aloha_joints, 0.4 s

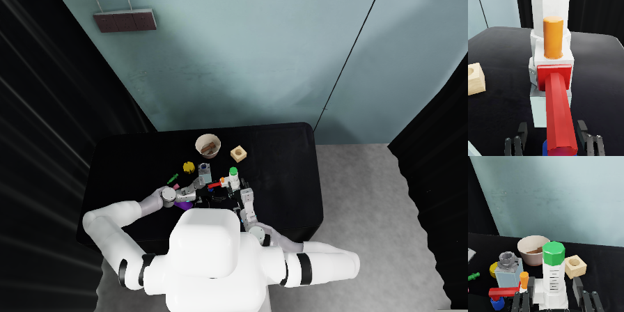R joints 10 51 -64 -133 35 1 -56, 376 -69 206, 94 27 -19, 28 -96 1, 52. L joints -63 42 107 -81 -57 -20 -20, 407 2 45, 26 -90 -36, -96 -27 0, 71. Camera -96 -48 1296, 49 -1 -87, -1 -100 1
[-1.093, 0.726, 1.870, -1.421, -0.987, -0.350, -0.355, 0.98, 0.172, 0.892, -1.120, -2.326, 0.617, 0.025, -0.984, 0.72]

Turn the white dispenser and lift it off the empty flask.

[-1.078, 0.609, 1.862, -1.303, -0.997, -0.349, -0.388, 1.00, 0.239, 0.827, -1.089, -2.229, 0.676, 0.044, -0.928, 0.71]
